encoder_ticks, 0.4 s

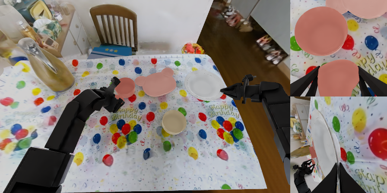R joints -17 32 0 -57 -87 2 73, 567 -360 72, 41 71 -58, -29 -50 -82, 3. L joints 5 -17 -11 90 18 -28 -56, 522 156 60, 46 -37 -81, -63 -78 0, 66. Torso joints 40. Base. Camera 219 23 605, 51 0 -86, 1 -100 0
1859,2412,2053,1403,1056,2074,2873,3,2108,1859,1921,3075,2258,1729,1409,66,40,0,0,2048

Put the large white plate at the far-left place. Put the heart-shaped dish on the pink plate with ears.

1859,2412,2053,1403,1056,2074,2873,0,2186,1941,1899,3109,2239,1801,1287,56,40,0,0,2050
